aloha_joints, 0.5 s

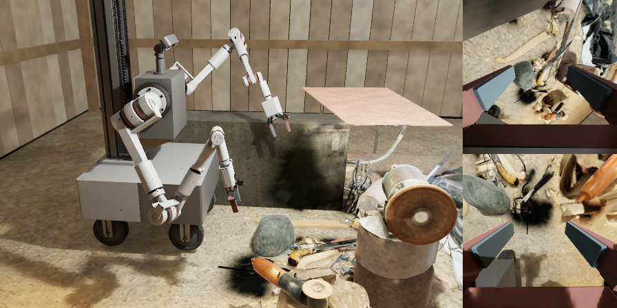R joints 123 -67 -85 -117 30 136 10, 392 -402 364, 24 2 -97, 0 -100 -2, 78. L joints -45 69 47 -115 -97 34 -150, 570 161 497, 40 -23 -89, 81 -36 46, 78. Camera 525 -1838 1114, -10 93 -34, 99 11 0
[-0.791, 1.206, 0.824, -2.006, -1.692, 0.587, -2.620, 1.00, 2.142, -1.172, -1.478, -2.048, 0.524, 2.365, 0.170, 1.00]

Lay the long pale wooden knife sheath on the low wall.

[-0.290, 1.613, 1.233, -1.508, -1.203, 0.387, -2.586, 1.00, 2.142, -1.172, -1.478, -2.048, 0.524, 2.365, 0.170, 1.00]
